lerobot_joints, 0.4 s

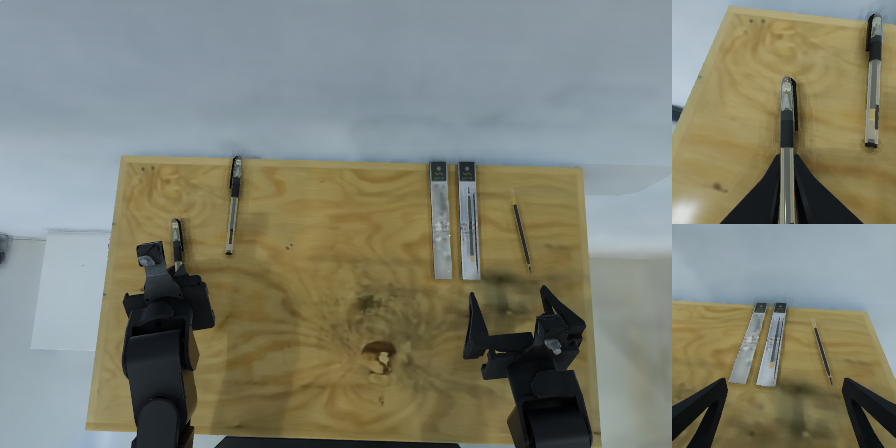R joints 4 7 1 -106 -9 4 36, 438 -206 80, 91 12 -40, 12 -99 -2, 90. L joints 7 -4 -4 94 0 14 -59, 469 235 20, 67 13 -73, 18 -98 -2, 10. Camera 364 10 816, 22 1 -98, 2 -100 0
{"right_j1.pos": 3.9, "right_j2.pos": 6.6, "right_j3.pos": 0.5, "right_j4.pos": -106.2, "right_j5.pos": -9.1, "right_j6.pos": 4.5, "right_j7.pos": 35.9, "right_grip.pos": 90, "left_j1.pos": 7.2, "left_j2.pos": -3.8, "left_j3.pos": -3.8, "left_j4.pos": 94.4, "left_j5.pos": 0.3, "left_j6.pos": 14.1, "left_j7.pos": -59.1, "left_grip.pos": 10}

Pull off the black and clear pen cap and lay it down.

{"right_j1.pos": 1.2, "right_j2.pos": 10.2, "right_j3.pos": 4.2, "right_j4.pos": -107.3, "right_j5.pos": -13.8, "right_j6.pos": 11.5, "right_j7.pos": 41.3, "right_grip.pos": 80, "left_j1.pos": 7.4, "left_j2.pos": -14.2, "left_j3.pos": -6.2, "left_j4.pos": 99.6, "left_j5.pos": 8.7, "left_j6.pos": 0.4, "left_j7.pos": -60.0, "left_grip.pos": 0}
